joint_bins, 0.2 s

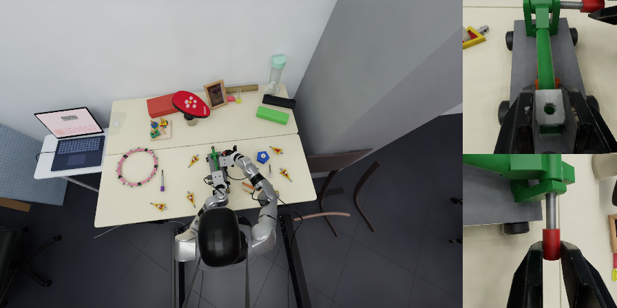R joints -60 -29 43 35 -14 3 35, 432 -32 64, 59 53 -61, 71 2 71, 14. L joints -27 -1 -33 -18 -45 49 72, 321 20 61, 85 10 -52, 11 -99 -1, 19. Camera 45 -41 994, 38 -2 -93, -9 -100 -2

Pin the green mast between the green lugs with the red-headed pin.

128 129 128 130 129 127 129 0 128 128 128 128 128 128 128 0
